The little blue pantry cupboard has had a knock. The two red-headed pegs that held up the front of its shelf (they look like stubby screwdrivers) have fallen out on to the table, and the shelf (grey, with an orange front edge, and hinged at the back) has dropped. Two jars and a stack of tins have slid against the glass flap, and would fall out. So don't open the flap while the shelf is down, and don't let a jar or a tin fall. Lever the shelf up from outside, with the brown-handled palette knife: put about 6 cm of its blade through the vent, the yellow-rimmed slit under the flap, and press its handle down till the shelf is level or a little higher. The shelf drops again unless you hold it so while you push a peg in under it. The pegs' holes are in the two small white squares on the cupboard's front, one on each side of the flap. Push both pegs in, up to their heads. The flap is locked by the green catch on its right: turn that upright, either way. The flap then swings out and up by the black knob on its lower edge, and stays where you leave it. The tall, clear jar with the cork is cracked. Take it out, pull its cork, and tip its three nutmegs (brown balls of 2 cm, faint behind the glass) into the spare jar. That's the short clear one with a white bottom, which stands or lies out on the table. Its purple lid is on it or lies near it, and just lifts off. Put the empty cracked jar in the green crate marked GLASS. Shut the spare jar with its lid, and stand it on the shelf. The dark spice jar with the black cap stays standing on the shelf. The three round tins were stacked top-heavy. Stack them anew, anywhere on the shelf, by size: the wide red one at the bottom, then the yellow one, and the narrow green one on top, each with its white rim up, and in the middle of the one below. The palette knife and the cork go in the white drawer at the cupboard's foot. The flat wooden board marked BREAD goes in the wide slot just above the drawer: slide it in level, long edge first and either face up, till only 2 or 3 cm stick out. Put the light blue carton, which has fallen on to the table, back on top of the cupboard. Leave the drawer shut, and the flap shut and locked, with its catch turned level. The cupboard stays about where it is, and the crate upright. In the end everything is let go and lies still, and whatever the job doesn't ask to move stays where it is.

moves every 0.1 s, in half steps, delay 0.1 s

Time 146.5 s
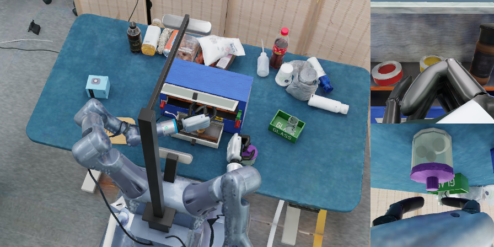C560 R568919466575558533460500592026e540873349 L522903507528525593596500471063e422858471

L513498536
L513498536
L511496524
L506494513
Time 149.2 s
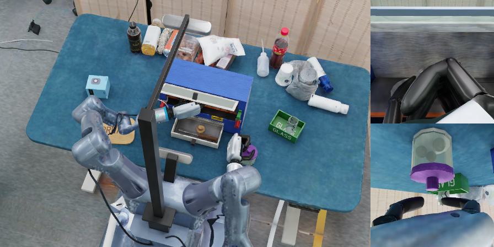C560 R568919466575558533460500592026e540873349 L511901520528518594596500471045e420856473

L446500518508500497490
L467502510
L492502499
L503508493
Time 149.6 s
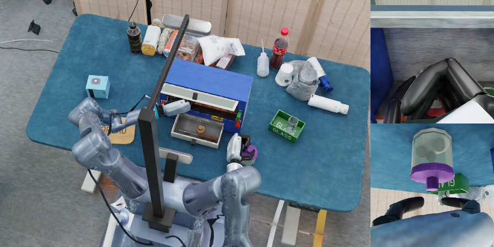C560 R568919466575558533460500592026e540873349 L503901523528514595596500472045e418857471

L501516496
L501514496
L499506496
L499502494
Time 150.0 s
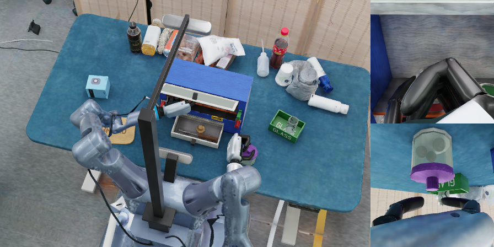C560 R568919466575558533460500592026e540873349 L503903523528514595596499471045e418859470

L499502492
L498502490
L496502491
L497502494
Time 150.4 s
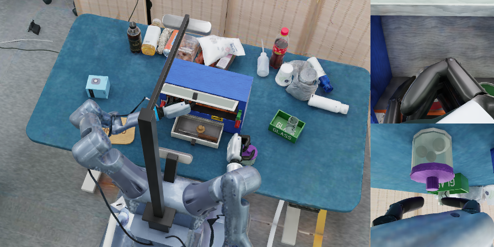C560 R568919466575558533460500592026e540873349 L503903521528514595596499471045e418859470

L497504496
L498504498
L500504498
L500504498
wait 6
L500502498500500502523
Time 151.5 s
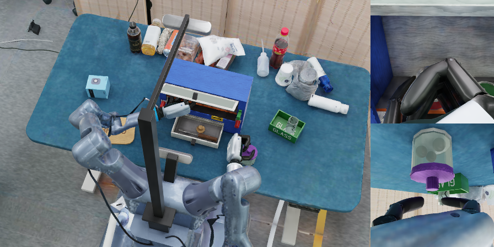C560 R568919466575558533460500592026e540873349 L503903521529513595596499471045e418859470

L500502498500500502523
L500502500500500500513
L498496502500500498505
L500496502
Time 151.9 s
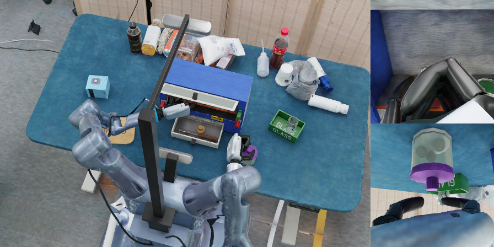C560 R568919466575558533460500592026e540873349 L503904521529514595596500471055e417859470

L500494500
L500494500
L500494502
L500494502
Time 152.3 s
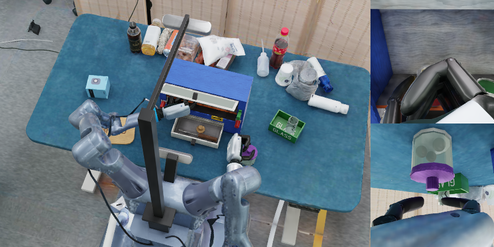C560 R568919466575558533460500592026e540873349 L503903521529514595596500471055e417858470

L500494502
L500494502
L500494502
L500494502
L500494502
L500494502
L500496502
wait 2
L495498483
L490498465
L486502458
L486502458
L487502462
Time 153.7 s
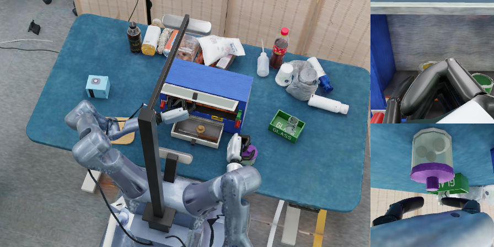C560 R568919466575558533460500592026e540873349 L501903513529513595596499471055e413858469

L488504466
L522512474
L555518480496500503500
L574518482494500501496
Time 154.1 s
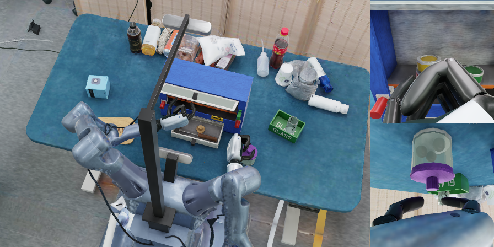C560 R568919466575558533460500592026e540873349 L503904508529514595596500471055e413859468

L574518484
L574520482496500501500
L574520482
L548510505
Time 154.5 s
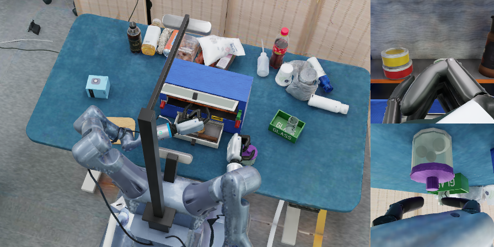C560 R568919466575558533460500592026e540873349 L518908505528517594596500471055e421864467

L523504526
L509500537
L512498532
L512498530
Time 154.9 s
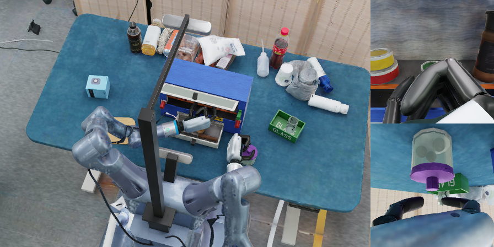C560 R568919466575558533460500592026e540873349 L523909510528517594596500471055e428865467

L512498530
L508498521
L506498511
L503500504498500500465
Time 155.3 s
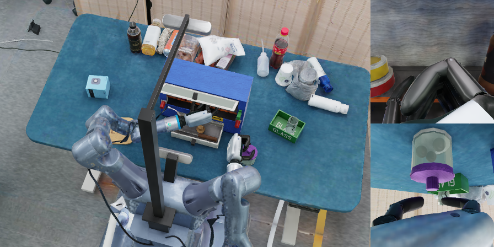C560 R568919466575558533460500592026e540873349 L524908515528517594596500471055e431865468

L502502502498500500465
L500502502498500500487
L500502502500500500488
L500502500500500500488
